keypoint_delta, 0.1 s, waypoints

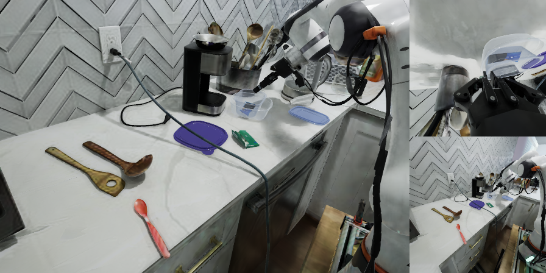R 253 394 1040, -64 76 12, -39 -19 -90, 17. Camera 471, 4 53 85, 100 -7 0

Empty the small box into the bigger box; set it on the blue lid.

R501506502493495489506502519
